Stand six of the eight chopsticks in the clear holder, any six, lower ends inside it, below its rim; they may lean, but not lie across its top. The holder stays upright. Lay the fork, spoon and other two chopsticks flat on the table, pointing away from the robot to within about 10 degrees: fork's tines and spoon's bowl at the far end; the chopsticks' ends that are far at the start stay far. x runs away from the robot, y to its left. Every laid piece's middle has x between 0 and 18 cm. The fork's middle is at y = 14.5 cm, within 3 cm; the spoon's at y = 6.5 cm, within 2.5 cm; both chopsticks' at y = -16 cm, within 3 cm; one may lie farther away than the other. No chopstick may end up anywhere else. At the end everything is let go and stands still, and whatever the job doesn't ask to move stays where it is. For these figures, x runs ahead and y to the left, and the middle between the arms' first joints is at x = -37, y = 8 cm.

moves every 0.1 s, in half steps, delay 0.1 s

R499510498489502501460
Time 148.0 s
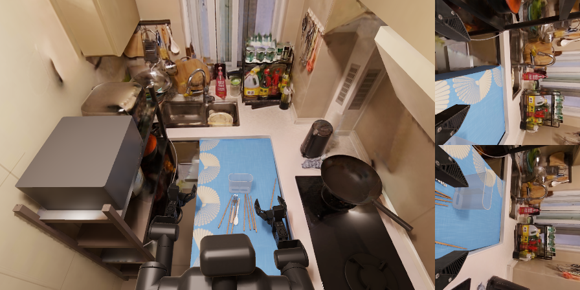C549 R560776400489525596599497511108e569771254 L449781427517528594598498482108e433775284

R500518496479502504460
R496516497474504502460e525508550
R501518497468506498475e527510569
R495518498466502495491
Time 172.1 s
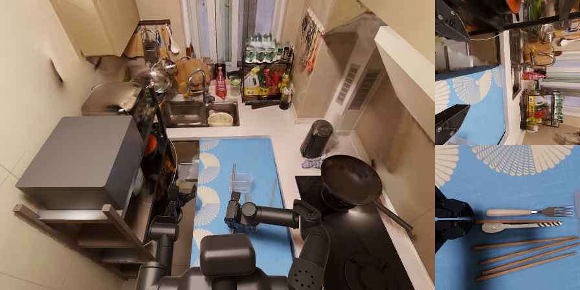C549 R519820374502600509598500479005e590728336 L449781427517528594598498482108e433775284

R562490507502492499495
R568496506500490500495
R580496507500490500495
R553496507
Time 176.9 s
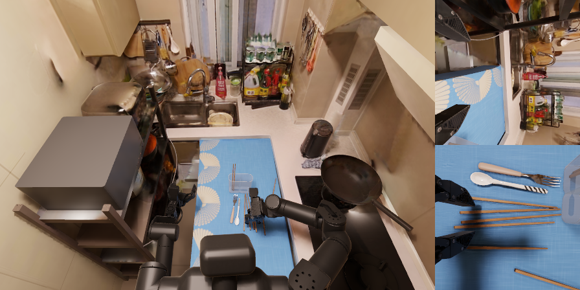C549 R543819379501599511600499500049e604721329 L449781427517528594598498482108e433775284

hold
hold
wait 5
R498516510
R498534519
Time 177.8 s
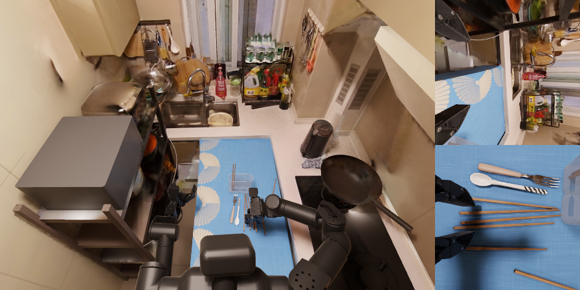C549 R543820381500599512600500500049e604722330 L449781427517528594598498482108e433775284

R499540512
R500536500
R500520496500500500460
R501508497500500500460
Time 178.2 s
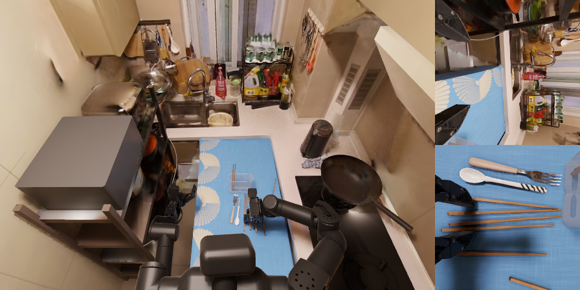C549 R543826382500599512600499500041e601724331 L449781427517528594598498482108e433775284

R504500498500500500460
R506496499500500500478
R506496499500500500514
R504498500500500500514
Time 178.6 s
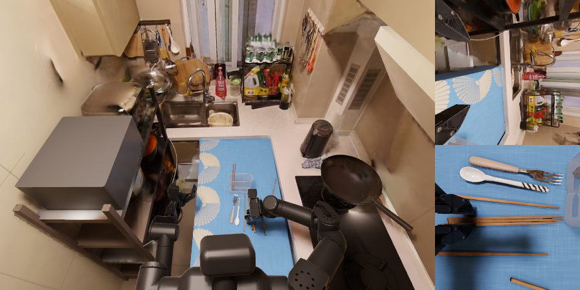C549 R543826382500599512600500501022e601724331 L449781427517528594598498482108e433775284

R501498502500500500512
R501498502500500500505
R502498504
hold
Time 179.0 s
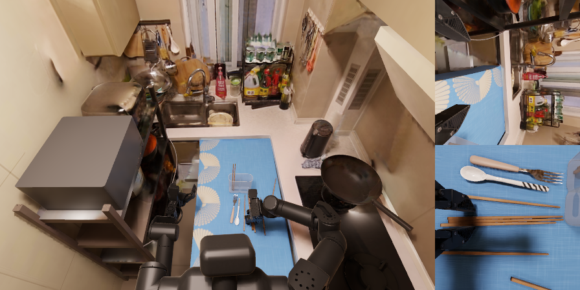C549 R544826382500599512600500501029e602724331 L449781427517528594598498482108e433775284

hold
hold
R500496522503500501500
R499492547505500502500
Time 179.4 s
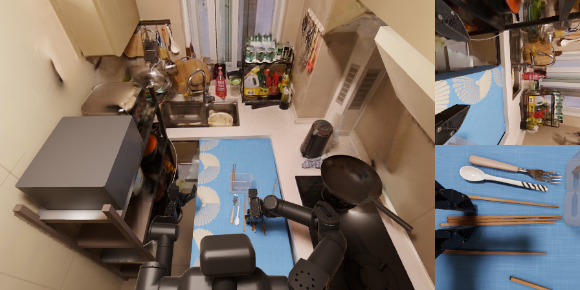C549 R544826383500599512600500501029e600724332 L449781427517528594598498482108e433775284

R502492571509502500500
R501494578511502499500
R499496565508500498500
R499496556506500499500
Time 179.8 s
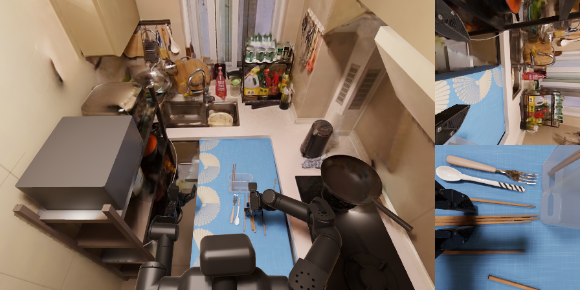C549 R544825396500598518600500500029e596723335 L449781427517528594598498482108e433775284

R500498549506500499500e477510512
R502498544e481512507
R497502530503500501500
R497502526504500503500
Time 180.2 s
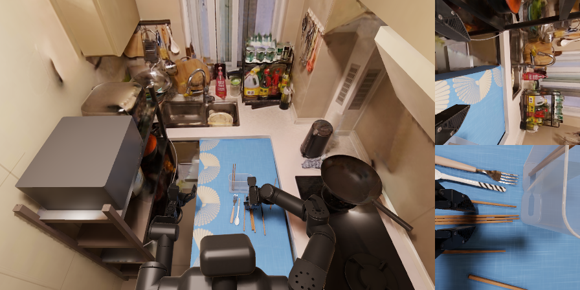C549 R544825405500598521600500500029e592724337 L449781427517528594598498482108e433775284

R500502513
R501504511
R500506513502500499500
R499506516
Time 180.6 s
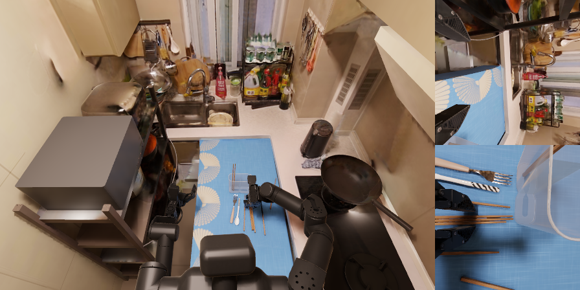C549 R544826408500598522600500500029e589725338 L449781427517528594598498482108e433775284

R499506512
R501506506
R502508504
R501506502502500499470
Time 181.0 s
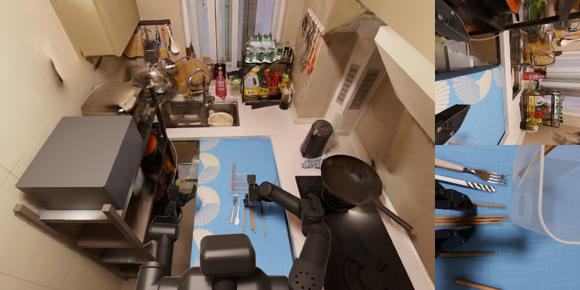C549 R544827410500597522600500500029e588725339 L449781427517528594598498482108e433775284

R502504499502500499470
R503504496500500500479
R504504496499500498487
R504504496499500498487
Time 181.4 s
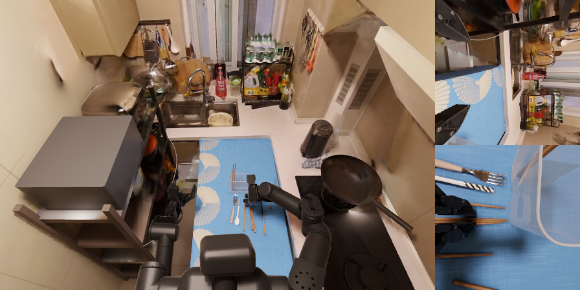C549 R543826410500597523600500500014e588725339 L449781427517528594598498482108e433775284

R504504496499500498487
R503502496
R503500496
hold
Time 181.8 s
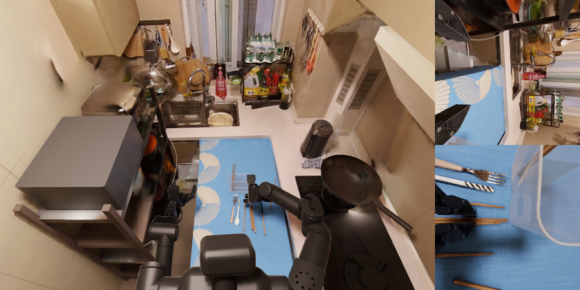C549 R543826410500597523600500500015e588725339 L449781427517528594598498482108e433775284

hold
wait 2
R501474497
R500448496503500501490
R493418504519502502490
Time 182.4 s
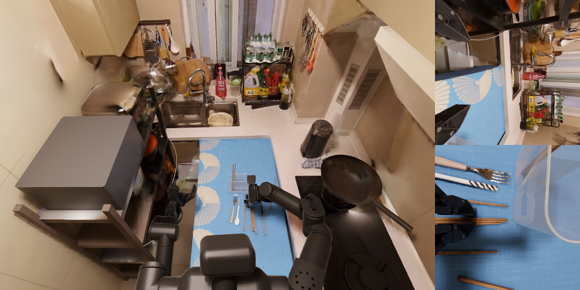C549 R544821408501597524600499500015e594723336 L449781427517528594598498482108e433775284

R491404504532502502490
R487404495538500504490
R488408490539500503490
R488408488541500502490
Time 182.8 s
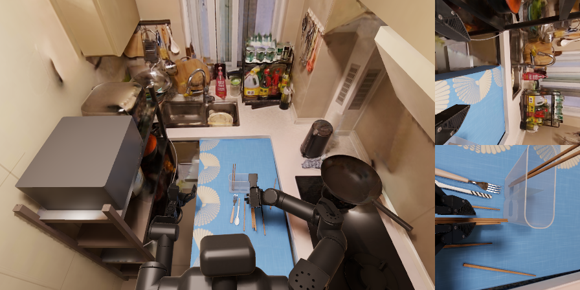C549 R543805408501589546600499499015e604721330 L449781427517528594598498482108e433775284

R488410488540500500490e543512452
R487412491538502501490e532516457
R486414494539502503490
R489414501539500503490
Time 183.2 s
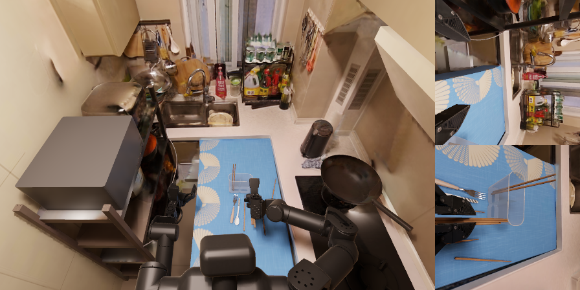C549 R542787406503572570600499497015e611723322 L449781427517528594598498482108e433775284

R491416504538500501490
R493420517540502500490
R491424522540502500490
R491430531538502501490
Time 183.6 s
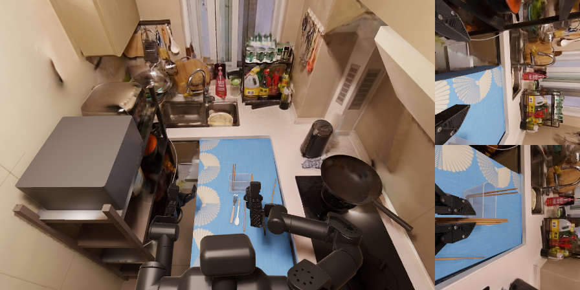C549 R541770410504548587600499496015e613724318 L449781427517528594598498482108e433775284

R488430539538500501490
R491434554539500498490e481528507
R494436563539502498490e476534510
R495448567534502501490
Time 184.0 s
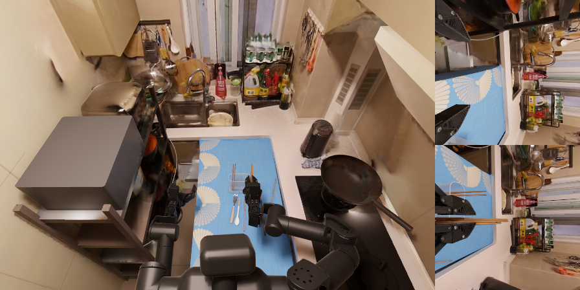C549 R540756420505522597600499495015e610728320 L449781427517528594598498482108e433775284

R494458563528502502490
R496466555522502500490
R495472538518500500490
R496476533513500500490
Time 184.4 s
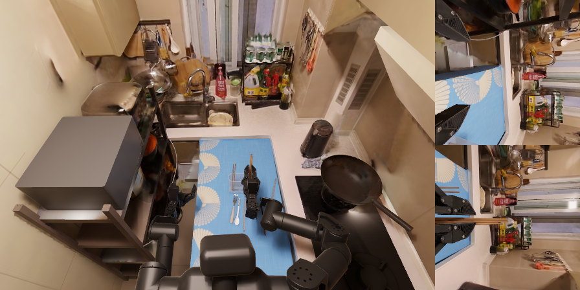C549 R540750431506505600600499494015e605732323 L449781427517528594598498482108e433775284

R495480531512500501490
R496480529512500501490
R495480522512500501490
R495484518509498500490
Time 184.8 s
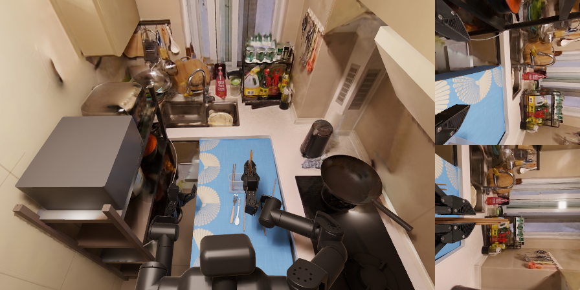C549 R540748435507499600600500493015e603733324 L449781427517528594598498482108e433775284

R495486516507498501490
R497486517507500501490
R495484516507500501490
R495484516
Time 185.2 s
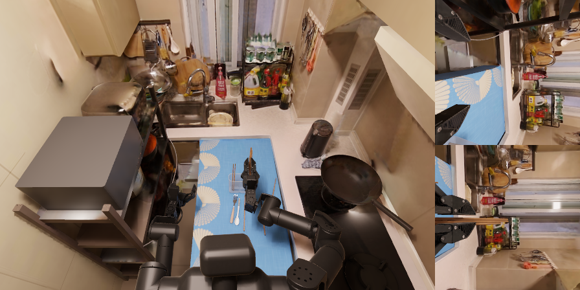C549 R539747438507495600600499493015e601734325 L449781427517528594598498482108e433775284

R494486510
R496486504e495508498
R496488504e496508497
R496492502
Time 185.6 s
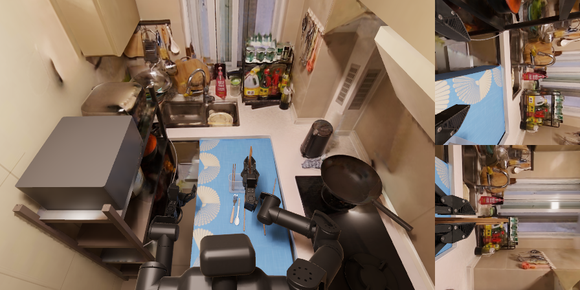C549 R539746439507495600600500493015e601735325 L449781427517528594598498482108e433775284

R494494501
R496492502
R496492502
R498494501
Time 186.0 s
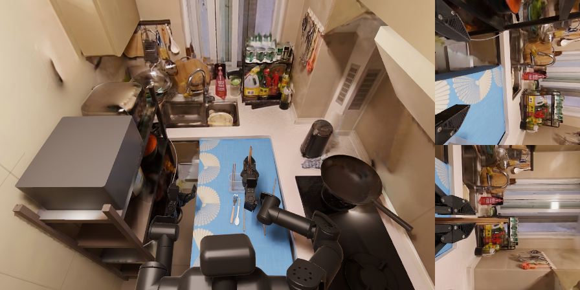C549 R539746439507494600600500493015e600735325 L449781427517528594598498482108e433775284

R498494501
R498496501
hold
hold
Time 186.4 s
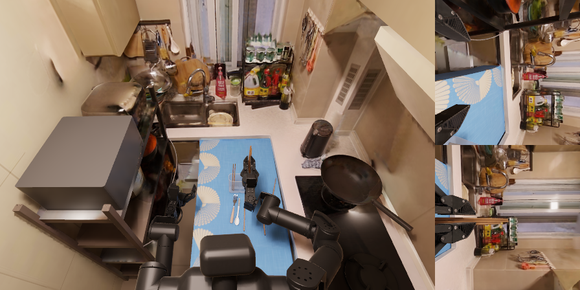C549 R539745439506494600600500494015e600736325 L449781427517528594598498482108e433775284

hold
R500528500
R500556500
R501586497
R500592496
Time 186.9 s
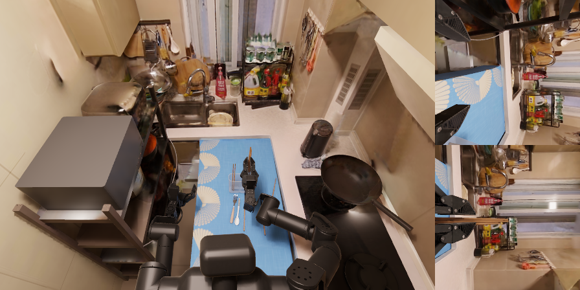C549 R539752440506493600600500494015e598738325 L449781427517528594598498482108e433775284

R501568497
R500566496
R501570497e471542483
R500566496e476538483
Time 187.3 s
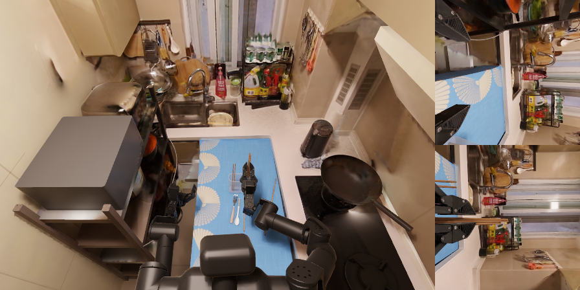C549 R538764440506492600600500494015e594744323 L449781427517528594598498482108e433775284

R504564496
R502556499
R501560497
R500540496
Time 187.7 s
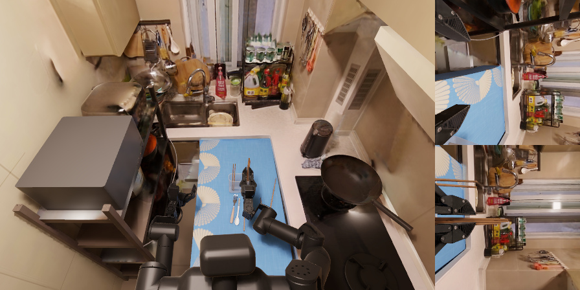C549 R539774440506493600600500494015e589750321 L449781427517528594598498482108e433775284

R500534496
R500530496
R500534496
R498526496
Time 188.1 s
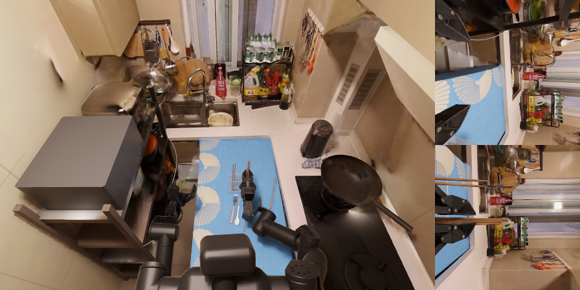C549 R539779440507493600600500493015e586752321 L449781427517528594598498482108e433775284

R498524496
R500522496
R500524496
R500524496
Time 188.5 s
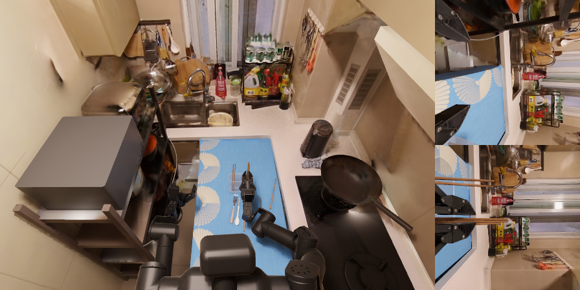C549 R539782440507493600600500493015e584753321 L449781427517528594598498482108e433775284

R498520496
R500514496500500500514
R498508496500500500511
R501508497499500498509
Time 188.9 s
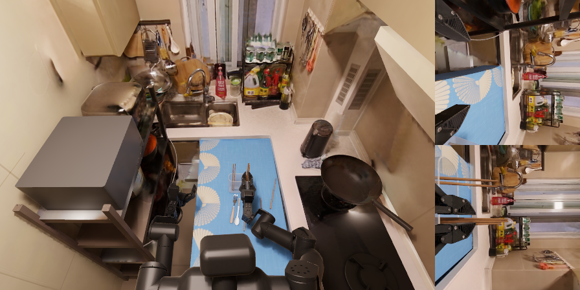C549 R539783440507493600600500493022e583754320 L449781427517528594598498482108e433775284

R501508497
R501508497
R501506497
R499504498
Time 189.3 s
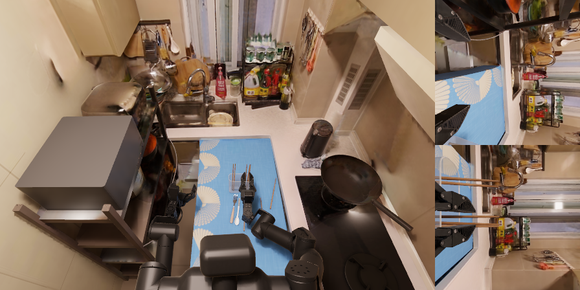C549 R539784440506493600600500494024e583754320 L449781427517528594598498482108e433775284

hold
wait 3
R499496471490500503500
R498494441481500503500
R502494428477498503495
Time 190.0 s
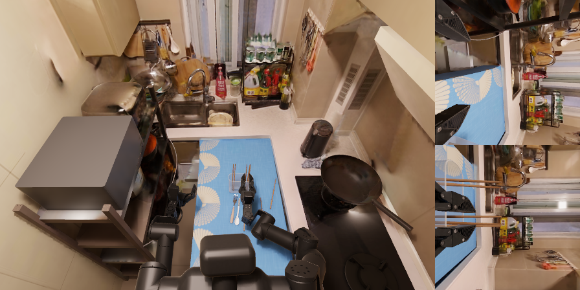C549 R539784434507500600600500493024e588752318 L449781427517528594598498482108e433775284

R510500426474500502495
R512500443479500502500
R525512461479502504500
R548526470475506503500e542482472
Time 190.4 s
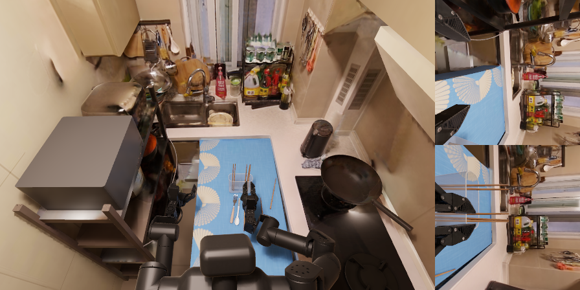C549 R541786422507517598600500492020e601747314 L449781427517528594598498482108e433775284

R552526474477506503500e539482472
R554526478479506502500
R557534481477506503500
R561534483477506503500
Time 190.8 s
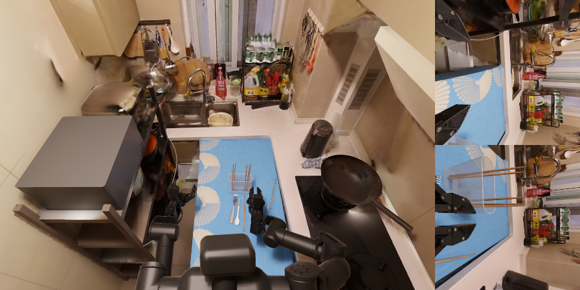C549 R554795416512537592599500487020e608742309 L449781427517528594598498482108e433775284

R561536483473506504500
R559536484471506505500
R542516495481506503500
R537514497479506504500
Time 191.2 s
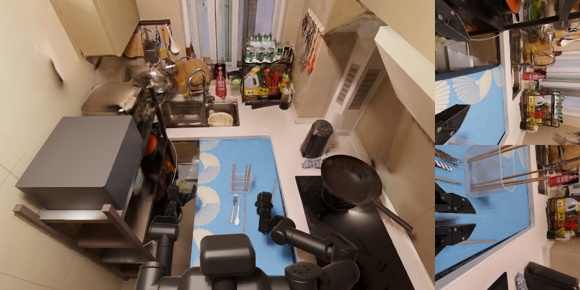C549 R563802413514552584599500484020e613738307 L449781427517528594598498482108e433775284

R538526490470508506500
R542524495466508508500
R535520498468508507500
R530516503468508507500e495492516
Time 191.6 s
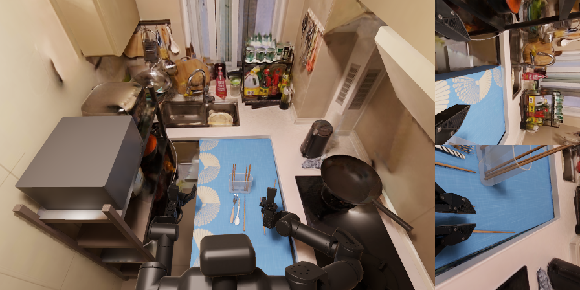C549 R569810409515572568598500479020e614734309 L449781427517528594598498482108e433775284

R525518501468508507500e488496521
R512504507483506506500
R510506506483506506500
R507512501475506508500
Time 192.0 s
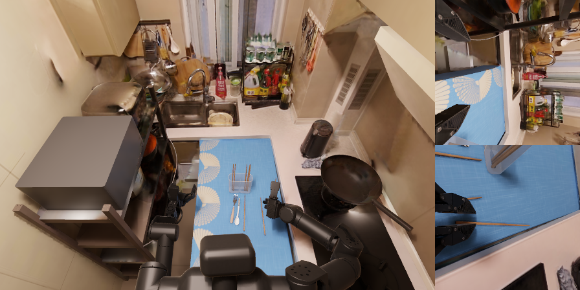C549 R573815408514584552597500475020e613733312 L449781427517528594598498482108e433775284

R508504507480506505500
R505500511485506505511
R502506504483504506511
R503506505481504507509
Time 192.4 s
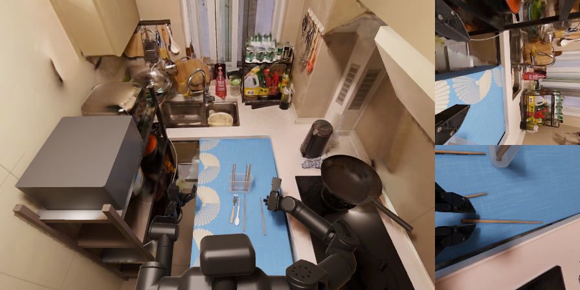C549 R574818407512592538596499472027e610732317 L449781427517528594598498482108e433775284

R502500508487504506500
R502502508487504504489
R499508503481504507489
R499502507487504506491
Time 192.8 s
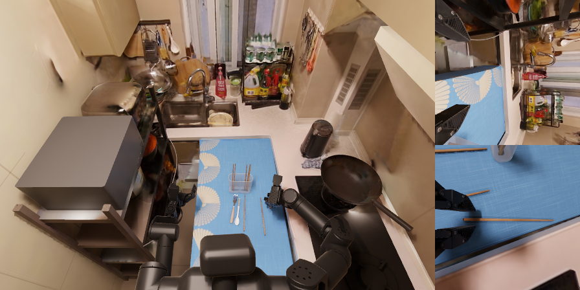C549 R574820406508596525595500470023e606732322 L449781427517528594598498482108e433775284

R502496508
R498496505
R497496504
R497496504
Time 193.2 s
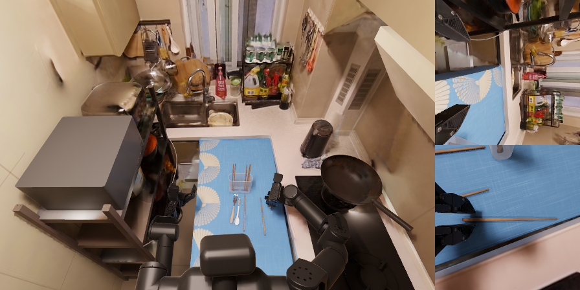C549 R575820407508597523595500468020e604731324 L449781427517528594598498482108e433775284

R497496504
R499496503
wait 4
R502512508
R503522514
R503524514
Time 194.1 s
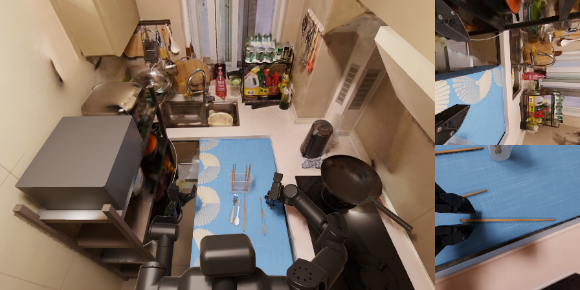C549 R575822409507597524595500468020e603732325 L449781427517528594598498482108e433775284

R503516510
R501514506
R499514503
R498516501
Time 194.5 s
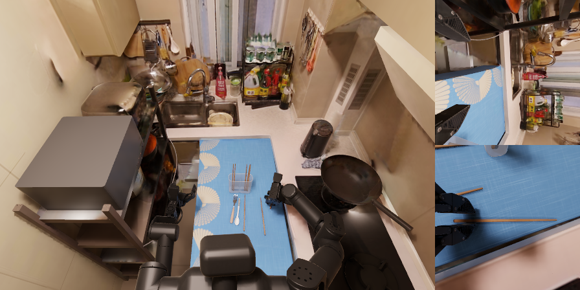C549 R575824410508597524595500468020e601732326 L449781427517528594598498482108e433775284

R500516500
R501518497
R501514497499498498480
R501508497499498498480
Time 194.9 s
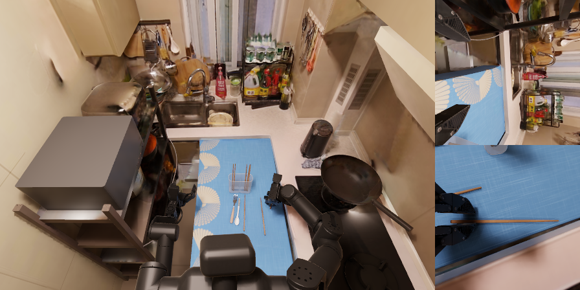C549 R575826411508597524595500469014e600733327 L449781427517528594598498482108e433775284

R500506496500500500487
R504506494499500498495
R504506494499500498495
R504506494499500498495
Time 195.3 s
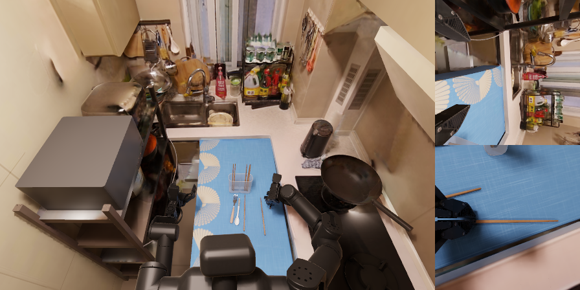C549 R575826411508597524595500469005e600733327 L449781427517528594598498482108e433775284

R502504495
R502502495
R502502495
R503502496
hold
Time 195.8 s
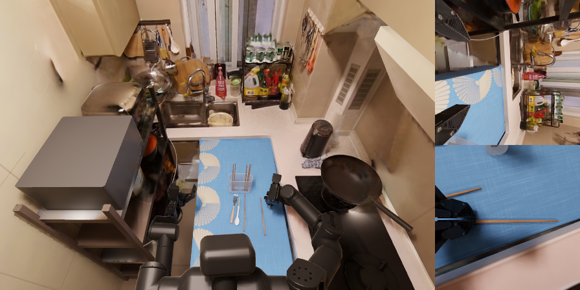C549 R575826411508597524595500469005e601733326 L449781427517528594598498482108e433775284

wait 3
R500480496
R499458494
R489450478502494504495
R482454460504488503495
R488474466503490501495
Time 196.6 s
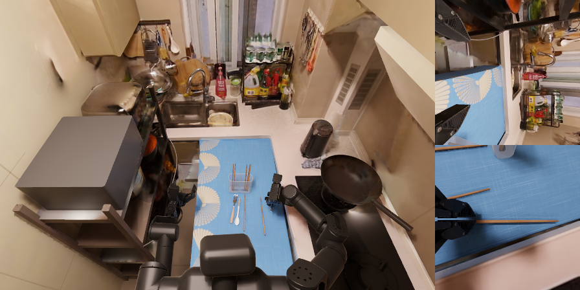C549 R574820404508597523596499473005e605731323 L449781427517528594598498482108e433775284

R485486461503490501495
R484488450504488503495
R481490440501486502495
R481490440503486501495
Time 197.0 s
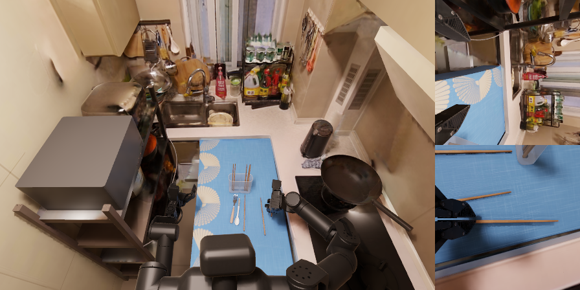C549 R572819392505597523598499481005e612730315 L449781427517528594598498482108e433775284

R479488439503484501495
R483492439503486501495
R481494444504486503495e522498460
R482498446501486502495e518500464
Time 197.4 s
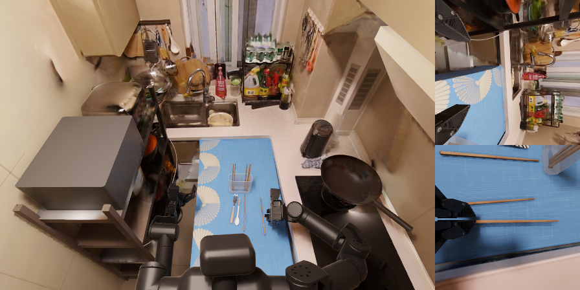C549 R569819379503597524600499491006e618728308 L449781427517528594598498482108e433775284

R485498456501490502495
R488496475503494501495
R492504493
R494514501
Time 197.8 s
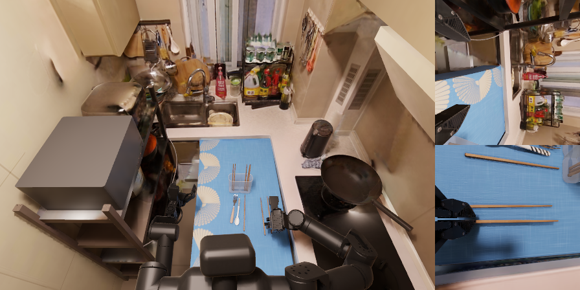C549 R567820372502597524600499496006e620728303 L449781427517528594598498482108e433775284

R495516503501498502495
R491514504
R492508506
R492508506
